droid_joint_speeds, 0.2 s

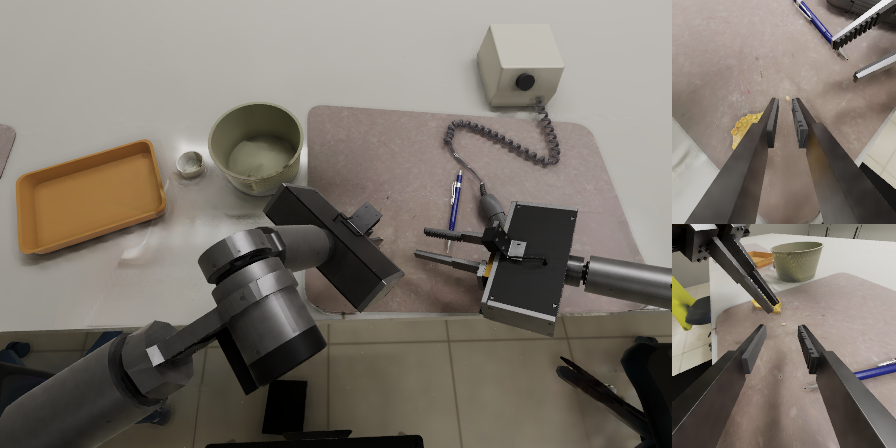R joints 114 -66 -100 -73 85 67 -67, 458 -189 55, 40 80 -45, 88 -48 -8, 33. L joints -115 -117 147 -69 0 70 -15, 475 -109 45, 37 -44 -82, -75 -66 1, 14. Camera 269 -41 555, 41 -3 -91, -4 -100 1

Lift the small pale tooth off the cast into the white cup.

[0.00, 0.00, 0.00, 0.00, 0.00, 0.00, 0.00, 0.64, -0.43, -0.24, 0.21, 0.75, -0.21, 0.06, -0.45, 0.85]
